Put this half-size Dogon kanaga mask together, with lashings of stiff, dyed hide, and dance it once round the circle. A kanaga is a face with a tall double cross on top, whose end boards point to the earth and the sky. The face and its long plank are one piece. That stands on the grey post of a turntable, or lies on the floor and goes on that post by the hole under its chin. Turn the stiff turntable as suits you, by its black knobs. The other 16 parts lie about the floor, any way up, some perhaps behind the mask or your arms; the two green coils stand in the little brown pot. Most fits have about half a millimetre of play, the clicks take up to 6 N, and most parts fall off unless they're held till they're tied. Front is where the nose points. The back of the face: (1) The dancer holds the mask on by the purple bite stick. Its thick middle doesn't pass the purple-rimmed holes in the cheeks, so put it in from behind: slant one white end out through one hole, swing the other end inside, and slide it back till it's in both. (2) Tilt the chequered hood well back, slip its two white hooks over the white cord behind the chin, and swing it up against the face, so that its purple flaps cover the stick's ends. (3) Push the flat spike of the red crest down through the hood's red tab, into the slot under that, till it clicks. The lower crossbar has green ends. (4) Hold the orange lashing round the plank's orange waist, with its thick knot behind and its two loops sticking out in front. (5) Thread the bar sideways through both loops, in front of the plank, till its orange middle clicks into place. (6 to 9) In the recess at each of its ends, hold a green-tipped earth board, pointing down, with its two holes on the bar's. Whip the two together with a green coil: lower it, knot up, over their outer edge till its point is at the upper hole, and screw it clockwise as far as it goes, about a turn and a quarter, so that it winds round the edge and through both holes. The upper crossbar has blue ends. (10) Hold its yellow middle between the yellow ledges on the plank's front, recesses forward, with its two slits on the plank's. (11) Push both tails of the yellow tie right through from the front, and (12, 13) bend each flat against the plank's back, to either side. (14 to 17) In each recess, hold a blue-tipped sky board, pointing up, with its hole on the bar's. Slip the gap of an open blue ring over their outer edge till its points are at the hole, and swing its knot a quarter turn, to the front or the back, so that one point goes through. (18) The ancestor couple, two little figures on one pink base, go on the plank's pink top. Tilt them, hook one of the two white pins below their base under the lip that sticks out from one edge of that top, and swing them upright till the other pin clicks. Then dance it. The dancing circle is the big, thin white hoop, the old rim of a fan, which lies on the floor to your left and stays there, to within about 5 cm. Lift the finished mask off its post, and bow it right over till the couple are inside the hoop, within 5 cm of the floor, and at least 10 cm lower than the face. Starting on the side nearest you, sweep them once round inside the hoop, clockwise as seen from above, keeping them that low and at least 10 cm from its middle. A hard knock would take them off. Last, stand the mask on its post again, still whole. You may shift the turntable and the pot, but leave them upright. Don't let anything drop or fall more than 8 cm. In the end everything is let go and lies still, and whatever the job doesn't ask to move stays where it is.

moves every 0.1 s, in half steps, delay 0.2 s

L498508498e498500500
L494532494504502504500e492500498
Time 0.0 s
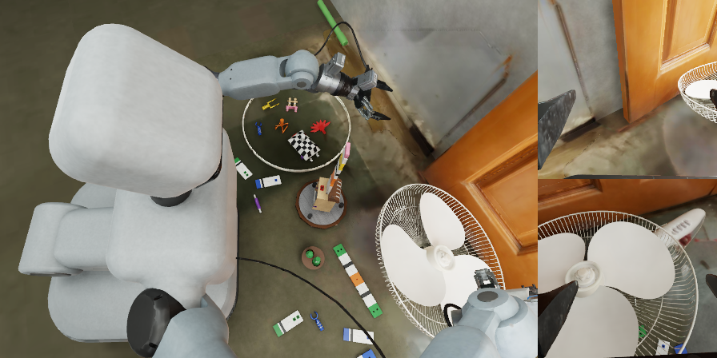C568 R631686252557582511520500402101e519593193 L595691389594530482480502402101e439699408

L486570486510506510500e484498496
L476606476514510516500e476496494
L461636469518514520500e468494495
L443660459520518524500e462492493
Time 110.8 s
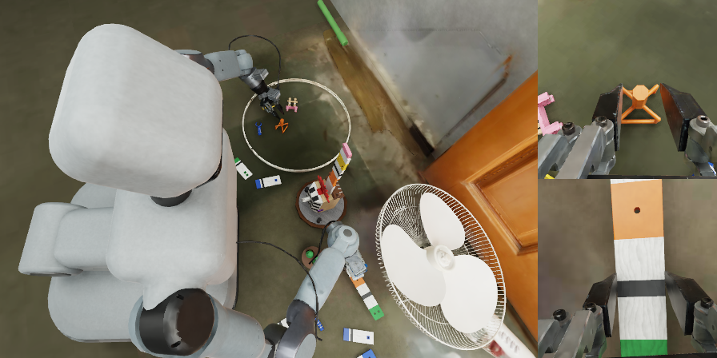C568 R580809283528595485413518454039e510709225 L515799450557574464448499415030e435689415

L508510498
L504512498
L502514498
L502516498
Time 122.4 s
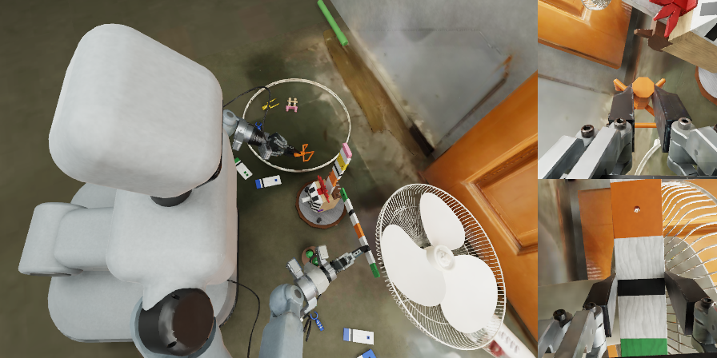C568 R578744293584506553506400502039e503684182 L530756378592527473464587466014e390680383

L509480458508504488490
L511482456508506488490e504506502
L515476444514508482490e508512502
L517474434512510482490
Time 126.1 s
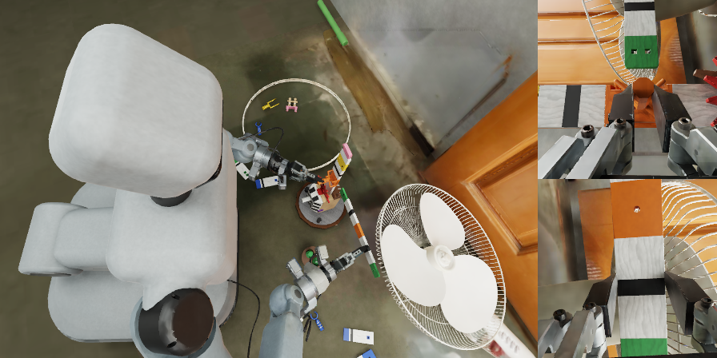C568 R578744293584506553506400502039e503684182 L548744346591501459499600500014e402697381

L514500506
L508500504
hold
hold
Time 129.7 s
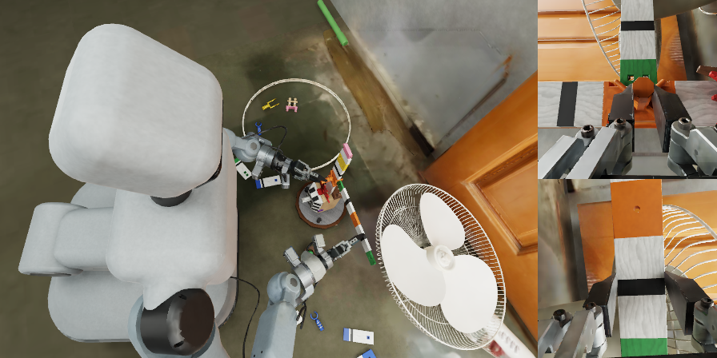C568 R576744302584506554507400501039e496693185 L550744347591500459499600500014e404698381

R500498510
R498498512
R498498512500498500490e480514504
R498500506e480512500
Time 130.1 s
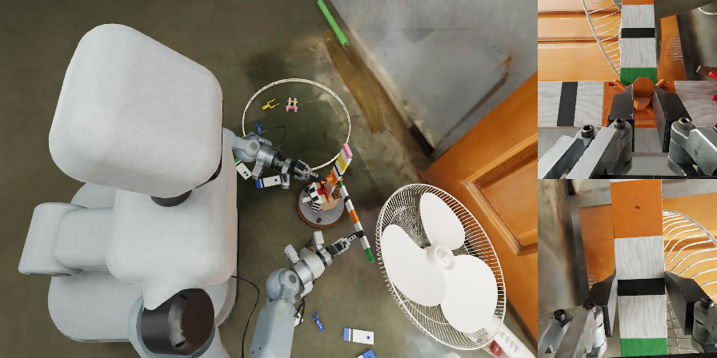C568 R576744305584506554507400501039e494695186 L550744347591500459499600500014e404698381

hold
hold
hold
hold
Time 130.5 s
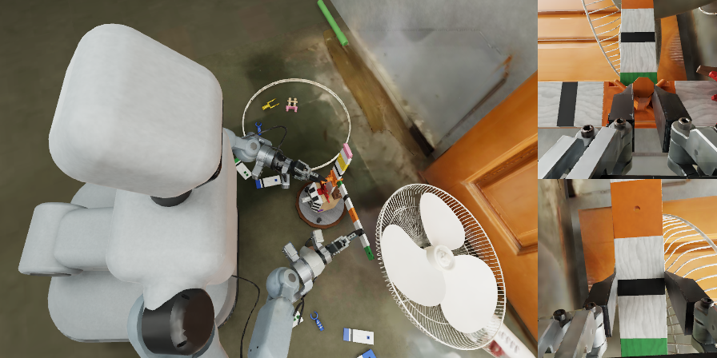C568 R575744306583506555507400501039e492697187 L550744347591500459499600500014e404698381

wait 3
R498498506
R496498512
R494498516 L502500500
R492498518500498500490e482514506
R490498518e476518506 L502498500
R492500514 L502498498
R492500516
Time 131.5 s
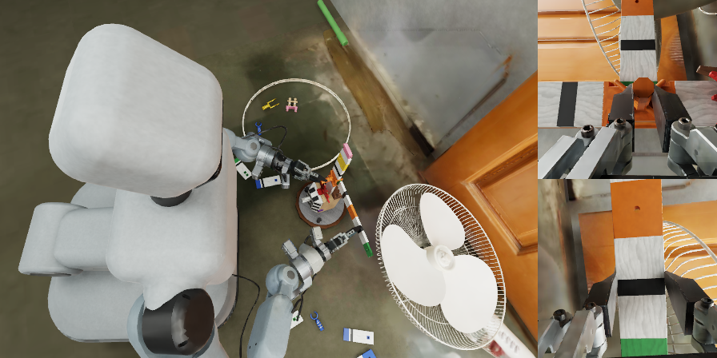C568 R574744308583506555507400501039e491699188 L550744347591500459499600500014e404698381

R492498516
R492498518e478516508
R490498522e472520511
R492500516
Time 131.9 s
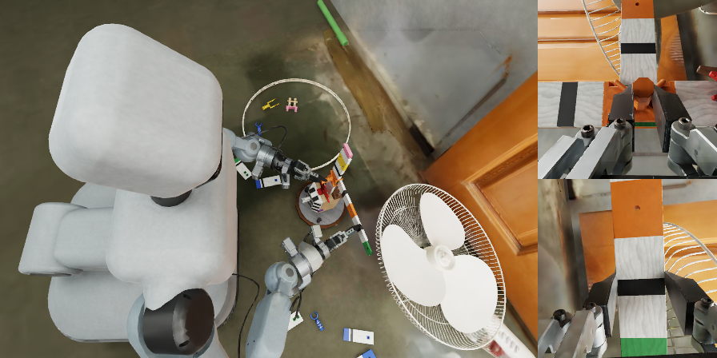C568 R574744310583506555507400502039e489701189 L550744347591500459499600500014e404698381

R494500514
R496498510
R498498506e486506502
R498498504e486506502
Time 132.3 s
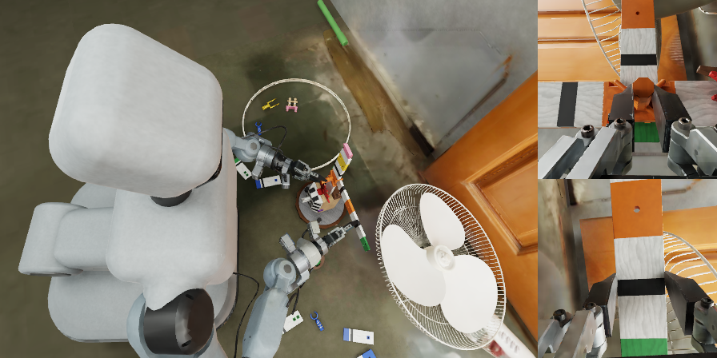C568 R573744313583507555507400501039e486703191 L550744347591500459499600500014e404698381

hold
hold
hold
hold
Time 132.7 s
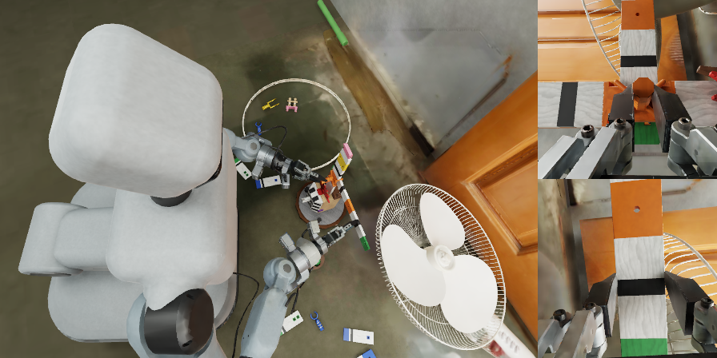C568 R573744313583507555507400501039e485704191 L550744347591500459499600500014e404698381

hold
R498500502500498500514
R498500502500498500513
R498500500500500500511
hold
R502502496
R502502496
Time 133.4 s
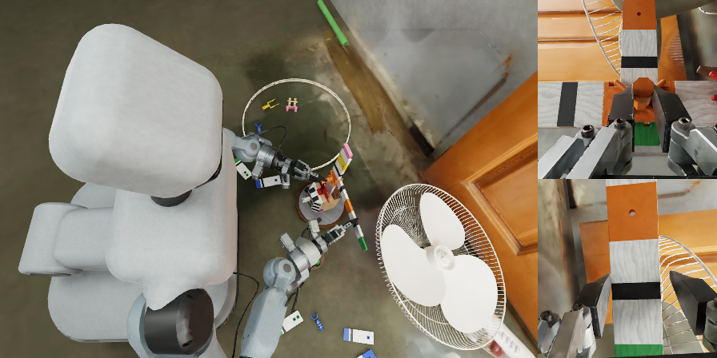C568 R572743314583506556507400501050e485704191 L550744347591500459499600500014e404698381

R502504496
R502504502500484498500
R504504508502470494500
R512506500500466492500
R510508502500466494500
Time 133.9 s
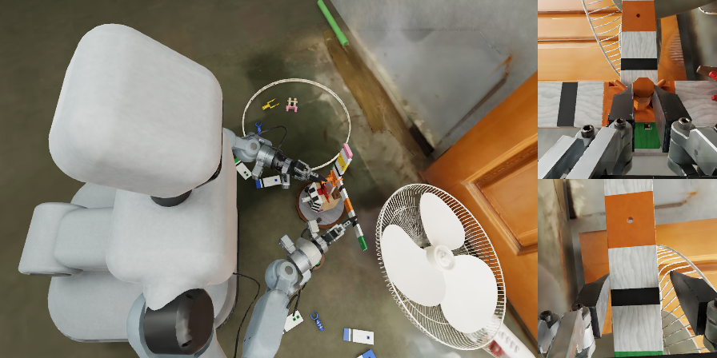C568 R571742316578504563506400500051e486702190 L550744347591500459499600500014e404698381

R512508502500466494500
R510508502500466494500
R510508496498482496500
R510508492
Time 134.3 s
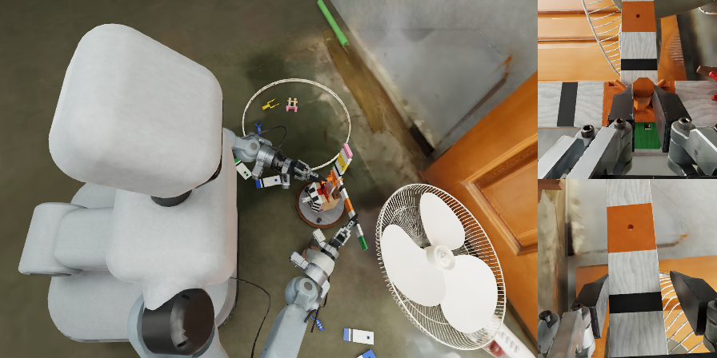C568 R572742318559500581502400498051e492697187 L550744347591500459499600500014e404698381

R500506498
R500504498
R500504498
R500504498
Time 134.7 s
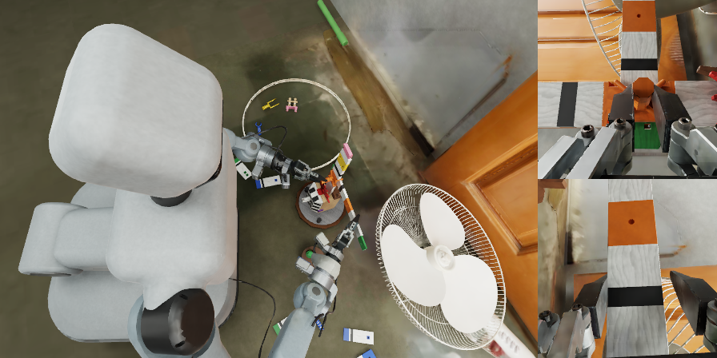C568 R573743317555500584501400499051e495696187 L550744347591500459499600500014e404698381

R500504498
hold
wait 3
R500500500500500500460
R500500500500500500460
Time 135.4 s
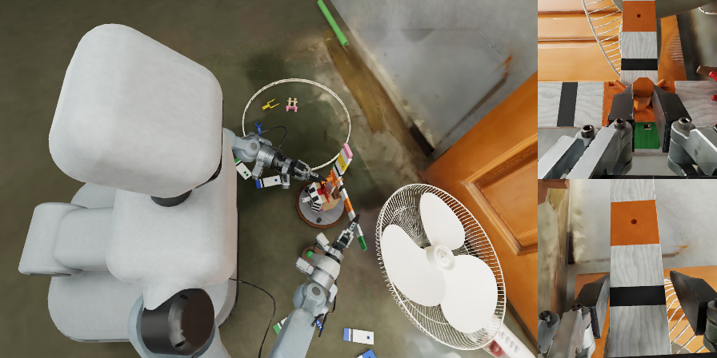C568 R573743317555500584501400499051e495695187 L550744347591500459499600500014e404698381

R500500500500500500460
R500500500500500500461
R500500500500500500461
R500500500500500500461
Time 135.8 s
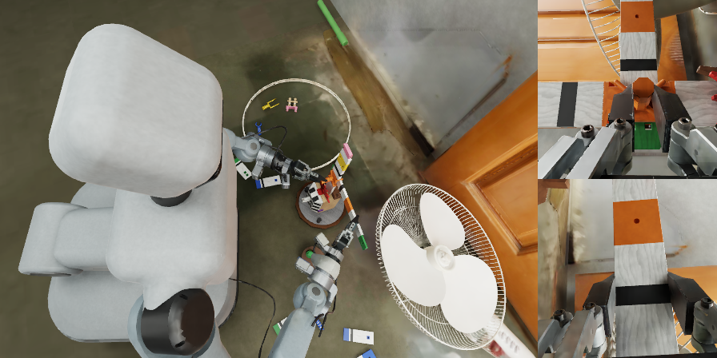C568 R573743317555500584501400499039e495696187 L550744347591501459499600500014e404698381

R494498516
R489498532502498500490
R485498542
R485498540502496500490
R485498538
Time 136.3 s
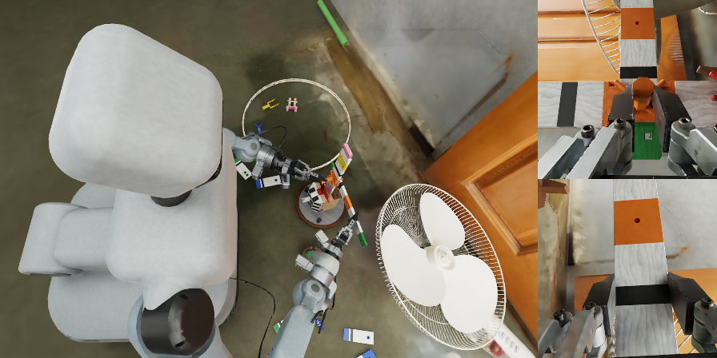C568 R573743320555500584500400500040e496697188 L550744347591501459499600500014e404698381

R481496546
R481496546500496502490
R481496542
R483496540502496500490
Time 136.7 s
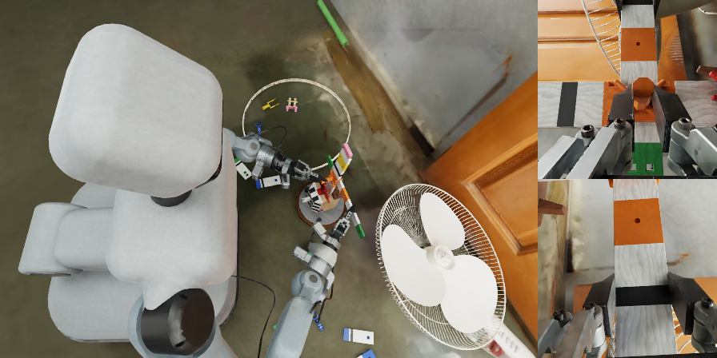C568 R571744327554500584500400500040e497699192 L550744347591501459499600500014e404698381

R483496542
R483498540
R485496536500496500490
R488498526
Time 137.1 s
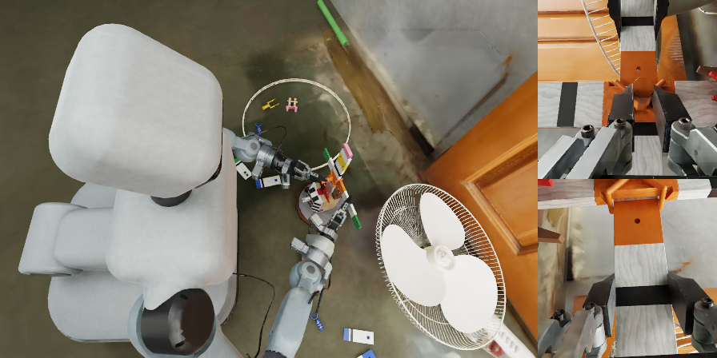C568 R569743335553500585500400499040e498702196 L550744347591501459499600500014e404698381

R490498522
R488498522
R490498518
R492496514
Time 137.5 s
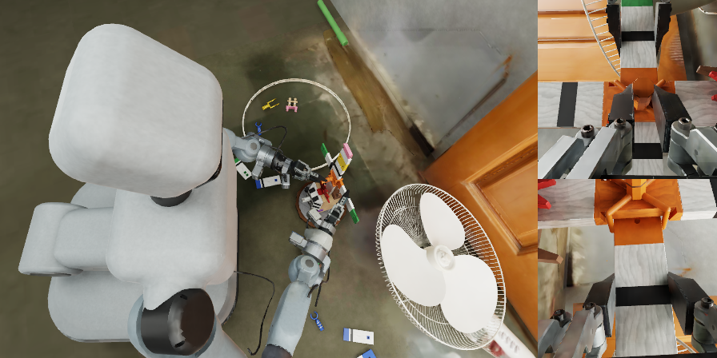C568 R567743339552500586500400500040e499703199 L550744347591501459499600500014e404698381

R492498512
R492498514
R492496516
R492496516
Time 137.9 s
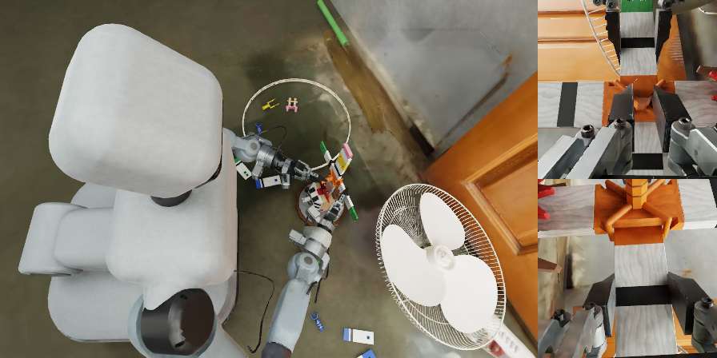C568 R567743341552500586500400500040e499704200 L550744347591501459499600500014e404698381

R492496516
R492496512
R494496508
R496498506
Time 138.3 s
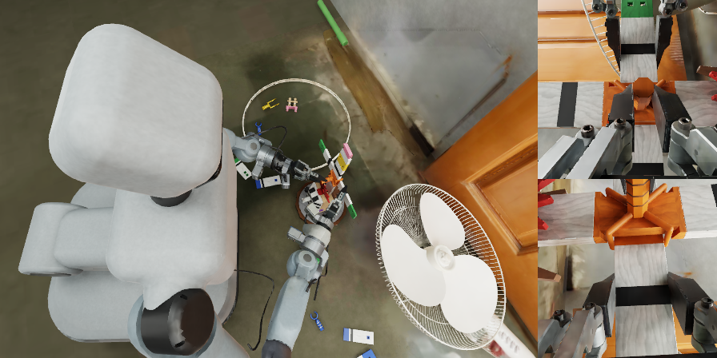C568 R566743343552500586500400500040e499704201 L550744347591501459499600500014e404698381

R496498504
R496496504
R496496504
R496498504
R496498504
R496498504
R496496504
R496496504
R496498504
R496498504
R496498504
R496498502
R496498502
R496498502
R496498502
R496498502
R496498502
R498498502502498500519 L502500500500500502518
R498498502502498500519 L502500500500500502518
R498498502500500500517 L502498500500500500515
R502502498498500500506
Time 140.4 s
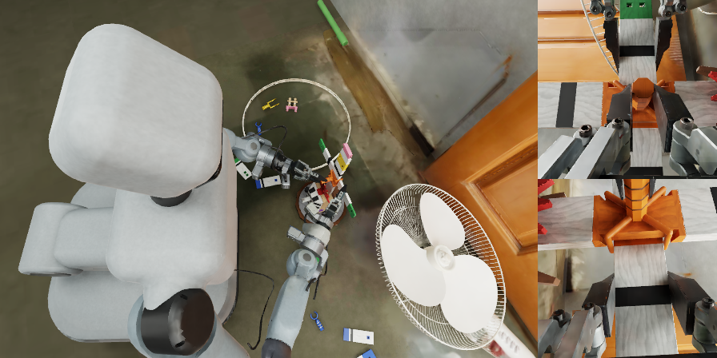C568 R565743344551499586500400499046e499705202 L550745347591501459499600500022e404698381

hold
R504502498
R506502496
R506502496
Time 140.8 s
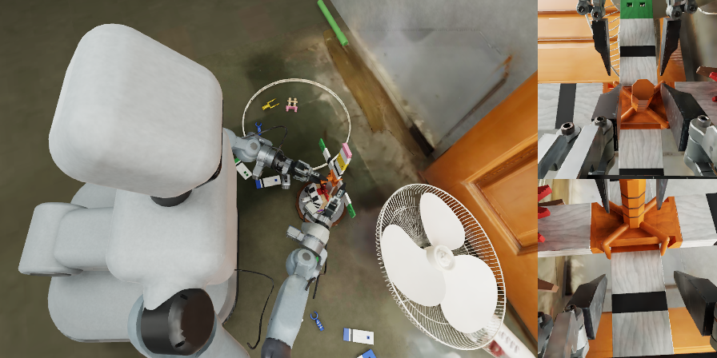C568 R564743344550499586501400499057e499705201 L550744347591501459499600500031e404698381

R498502482 L484500506
R489502466 L468500515
R481504458 L456504519
R479502462 L458502517
R483500468 L466502513
R490500474 L472502511
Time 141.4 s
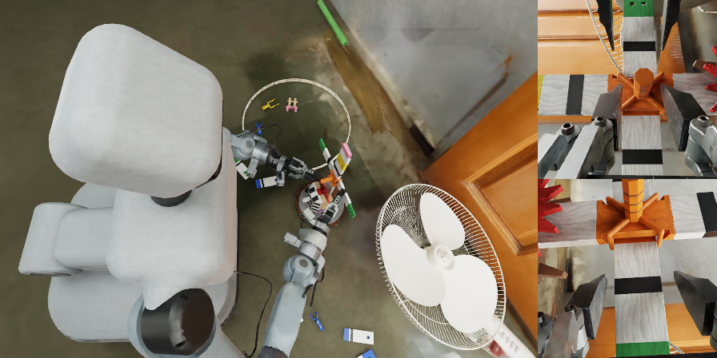C568 R561743338550499586500400499057e497703197 L545744350591500459500600500031e401694382

R494502480 L476502508
R496502482 L480502506
R496502484 L482502506
R496502484 L484502506
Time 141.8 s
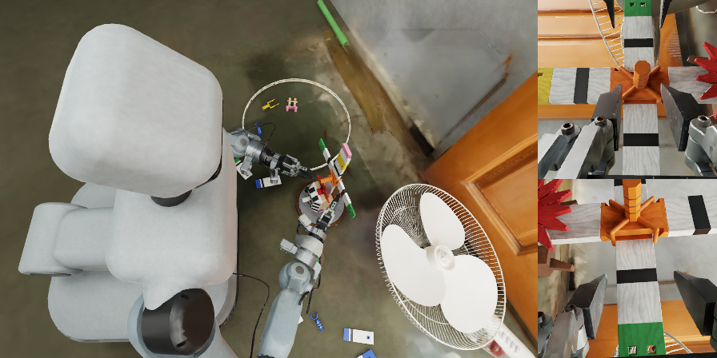C568 R559743334550499587500400499057e495701193 L540744352591500460499600499031e398691383

R496502484 L484502504
R496502484 L484504504
R500502488 L488504504
R502502494 L494504502
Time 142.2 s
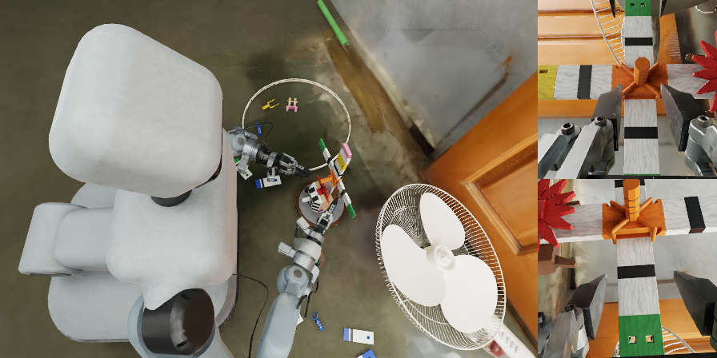C568 R557743331550499587500400499057e494700191 L537744353591500459500600499031e397689383

R504502496 L496504500
R504502496 L496504500
R504502496 L496504500
R504502496 L496504500
R506502496 L496504500
R504502498 L496502500
R504500498
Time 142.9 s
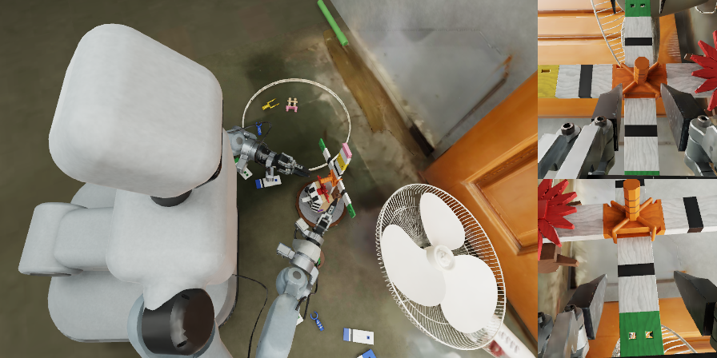C568 R557743330550499587500400499057e493700190 L536744353591500459499600500031e396688383

R504500498
R504500498
R504500498
R504502498
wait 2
R504500498500502502500e500500500
R506502496502506506500e504498500
R508504492504508512500e510494498
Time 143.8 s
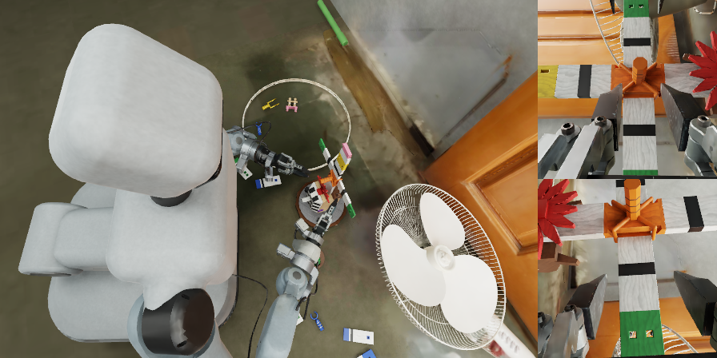C568 R557743330550500586501400499057e493699190 L536744354591501459499600500031e396688383

R506510490504510518500e514490496
R508518482502514524500e518486494
R506528478503516528500e520482494
R501538472501516532500e524480494
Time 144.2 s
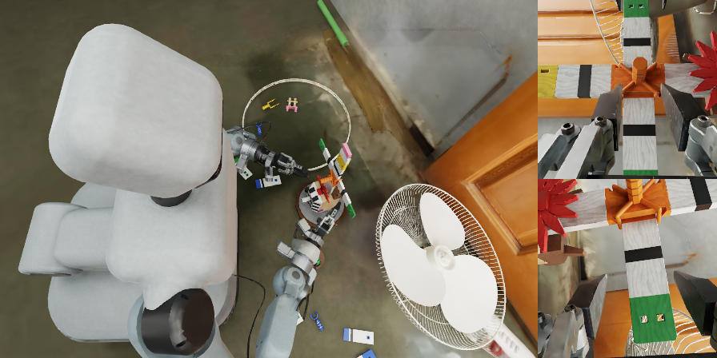C568 R559746328557504582512401496057e495698190 L536744354591501459499600500031e396688383

R497552464497518536500e524478492
R489564454493520538500e524476492
R477576448491520540500e526476494
R467582441487520540500e526474494
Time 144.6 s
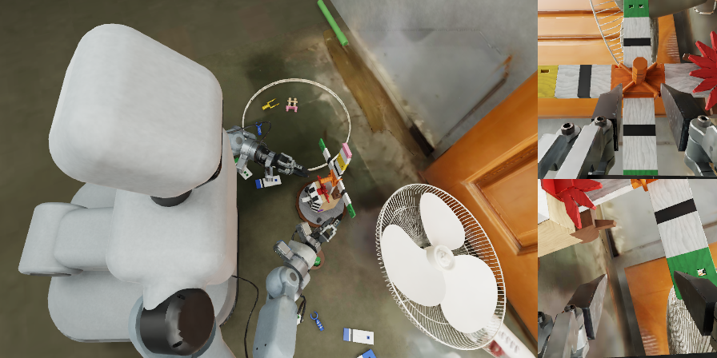C568 R560756320565521573537407494057e500694188 L536744354591501459499600500031e396688383

R459586435483520540500e524476494
R451584431481518538500e520476494
R445578429481516536500e518478494
R441570429481516532500e518478494
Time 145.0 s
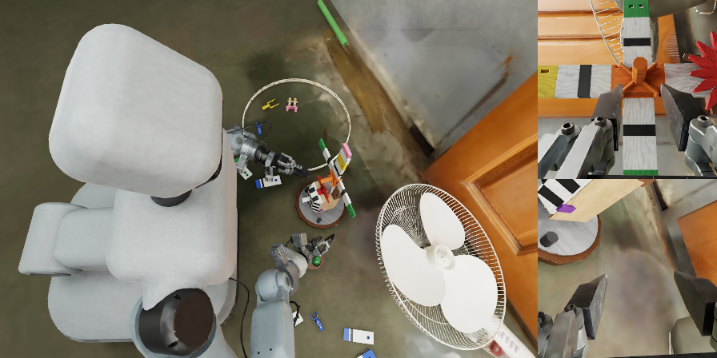C568 R554775306565549558563422495057e504689186 L536744354591501459499600500031e396688383

R443558435483512528500e516482496
R447546445484508524500e512484496
R463530457488508516500e508488496
R478516476494504510500e504494498
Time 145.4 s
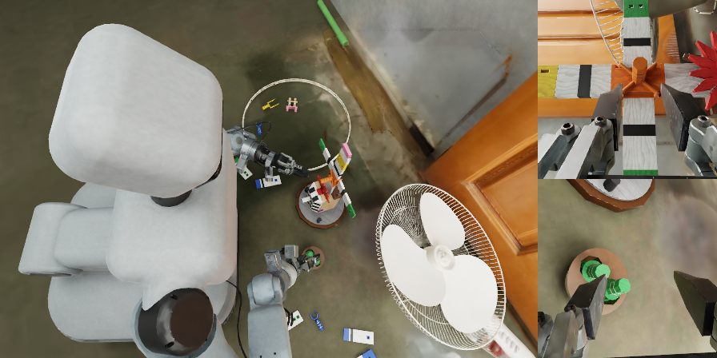C568 R542790291557571543579439496057e507685185 L536744354591501459499600500031e396688383

R492504492e502496498
hold
hold
hold
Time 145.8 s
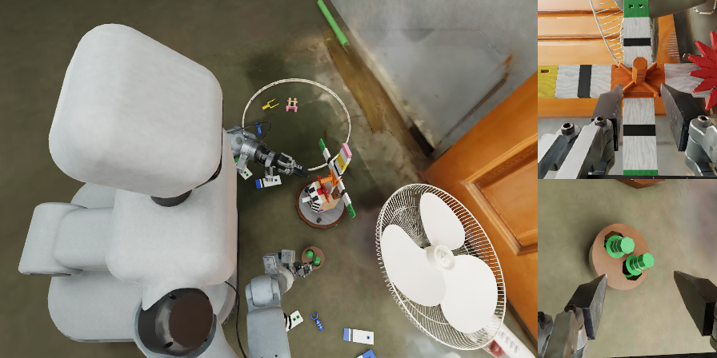C568 R538793287553576538583444497057e508683185 L536744354591501459499600500031e396688383

hold
R500504494498502500500e500500500
R502512480496508504500e498498498
R505520462496514510500e496494492
R509528442494522516500e496490488
R511534424492530520500e494488486
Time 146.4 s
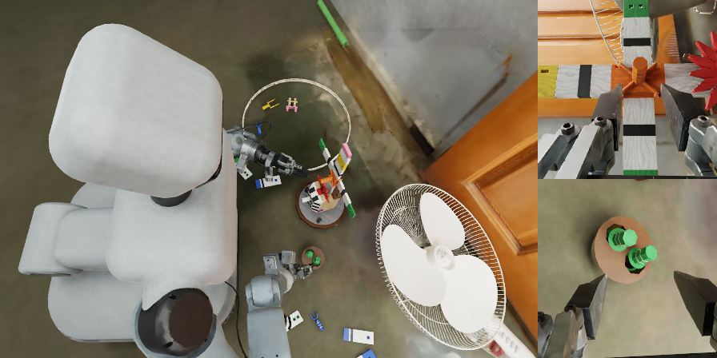C568 R537795284552578535584446494057e508683184 L536744354591501459499600500031e396688383

R508532416492534522500e494486484
R504534406490538524500e492484482
R498532404490542526500e490484482
R490526406492544526500e490482482
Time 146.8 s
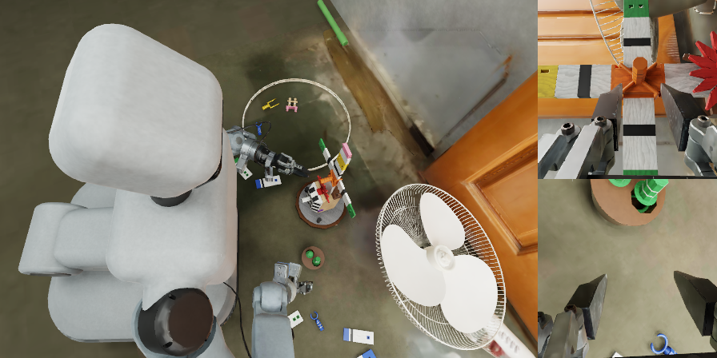C568 R536802267543588519589461477057e507680181 L536744354591501459499600500031e396688383

R484522408492546526500e490480480
R478516416494546526500e490482482
R477510426496546526500e488480482
R475504436498544526500e488482482
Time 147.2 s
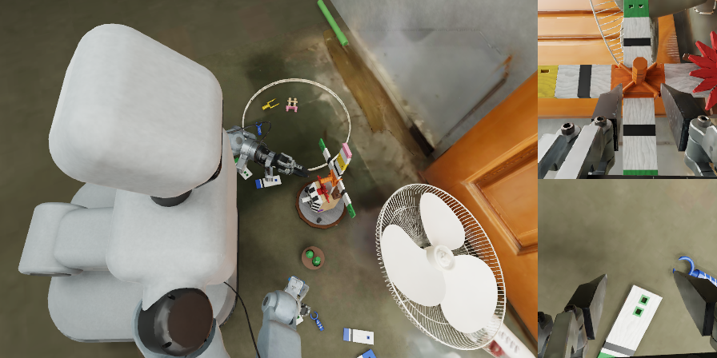C568 R531808248526597502584479450057e505677178 L536744354591501459499600500031e396688383

R477500448498540522500e490482484
R477496460498538520500e490486486
R479494470500532518500e492488488
R488494478502526512500e492488490
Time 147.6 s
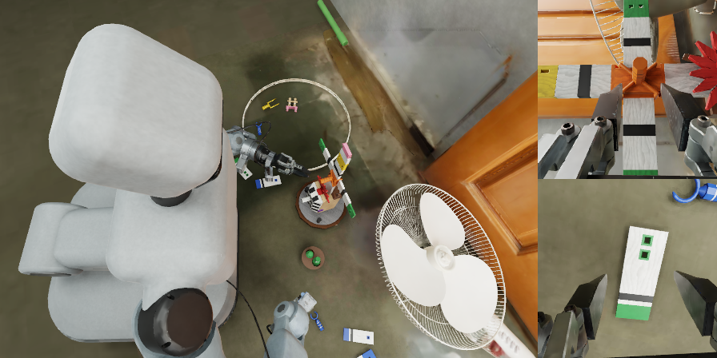C568 R523809236505600496566493425057e502673174 L536744354591501459499600500031e396688383

R492496484500520508500e494492492
R500498494500512504500e498496496
R506498498e500498500
R506500498
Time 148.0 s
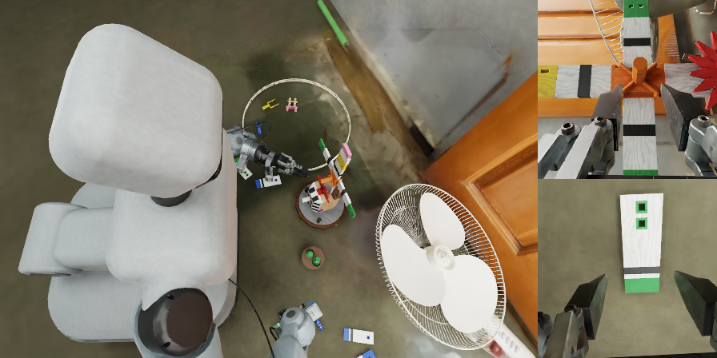C568 R519808232495600497553500415057e501671172 L536744354591501459499600500031e396688383

R506500498
R504500498
R504500498
R504500500
R504500500
R504500500
R504500500
R504500500
R504500500
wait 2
R502506500
R502512500
R502516500
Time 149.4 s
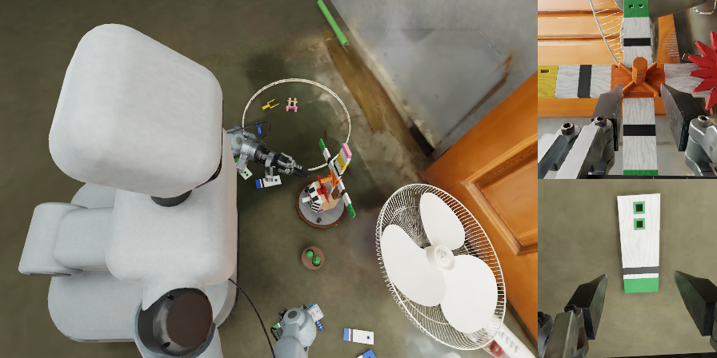C568 R519808232495600497552500415057e501671172 L536744354591501459499600500031e396688383

R498518498
R498518498e488518502
R496518498e486518502
R496516500
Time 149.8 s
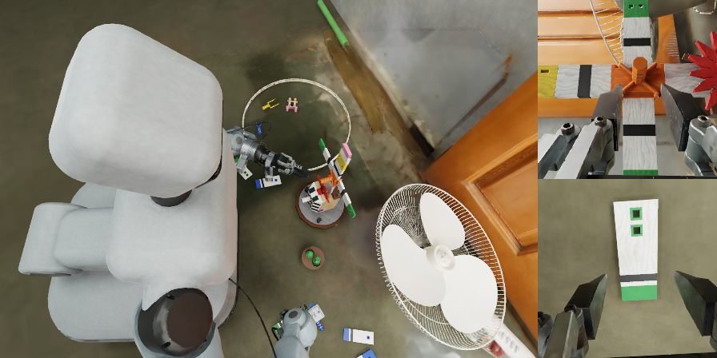C568 R520811232496600497552499414057e501672173 L536744354591501459499600500031e396688383

R498516500
R498510500
R498510500
R498514500
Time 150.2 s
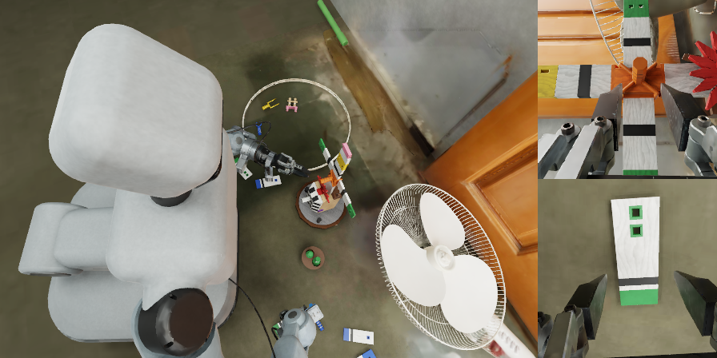C568 R520814231495600497552499414057e500675174 L536744354591501459499600500031e396688383

R498518500
R496518500
R496518498
R494518498
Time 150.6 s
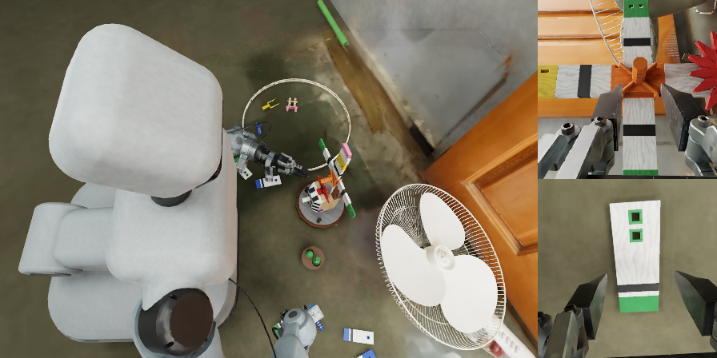C568 R521816232496600497552499414057e501676175 L536744354591501459499600500031e396688383

R496514498
R494514500
R496516500
R494516500
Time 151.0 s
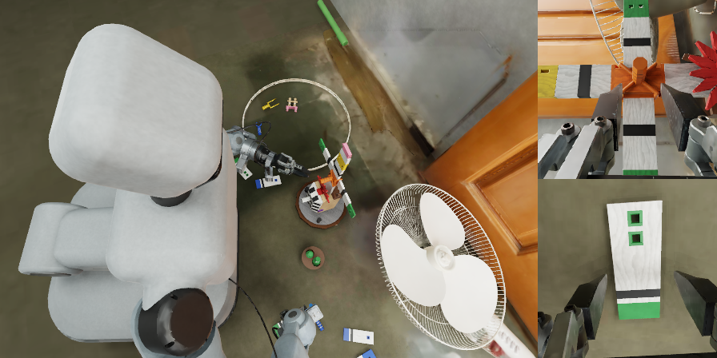C568 R521819232496600497552499414057e501678176 L536744354591501459499600500031e396688383

R494512498
R494510498
R494506500
R494504500
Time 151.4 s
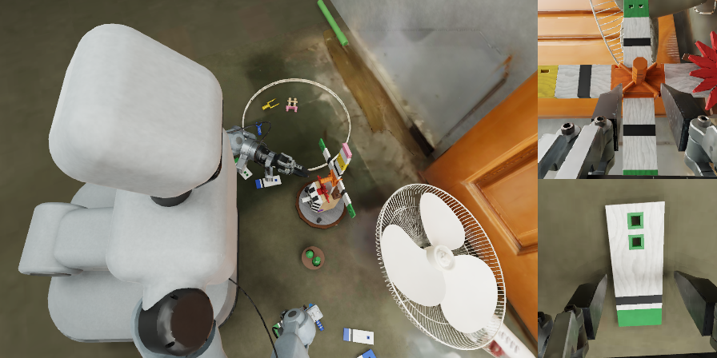C568 R521821232496600497552499414057e501679177 L536744354591501459499600500031e396688383

R494502500
R494502500
R496502500
R496502500
R494502500
R494502500
R494502500
R494502500
R496502500
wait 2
R498500500500500500460
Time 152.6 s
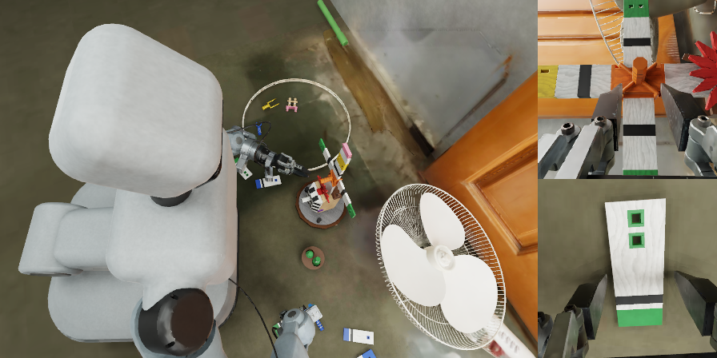C568 R520822231495600497552499414057e501679177 L536744354591501459499600500031e396688383

R498500500500500500460
R498502500500500500460
R498502500500500500460
R498500500500500500460
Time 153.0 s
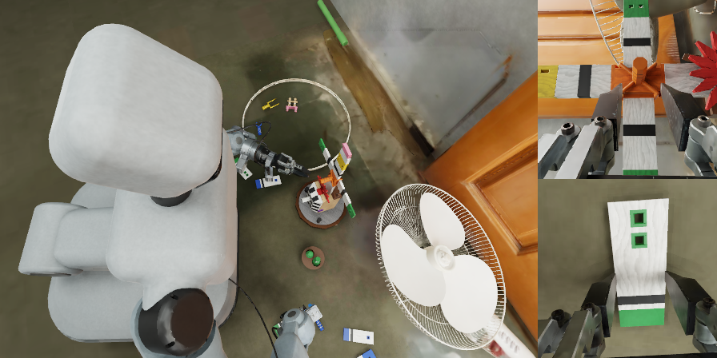C568 R520822231495600497552500414041e501679177 L536744354591501459499600500031e396688383

R498500500500500500460
R498484500
R498468500
R502436504
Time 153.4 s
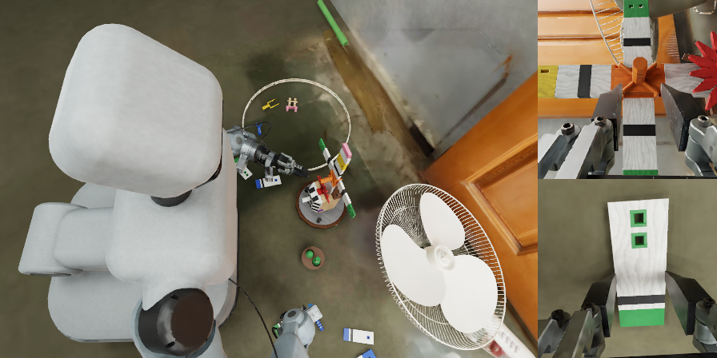C568 R520821231495600497552499414041e501678177 L536744354591501459499600500031e396688383

R506412506
R508440510
R506480512
R500496504
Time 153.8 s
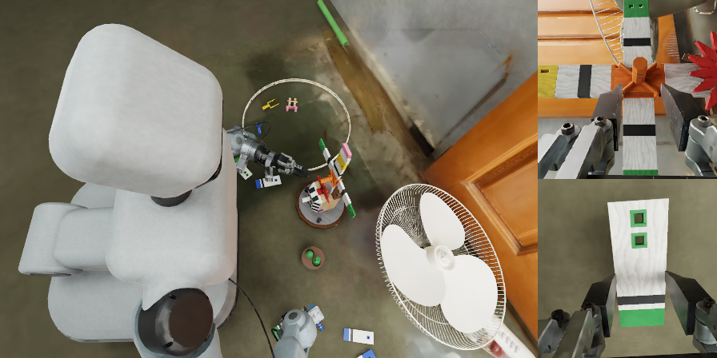C568 R520810231495600496551499414041e499673172 L536744354591501459499600500031e396688383

hold
hold
hold
hold
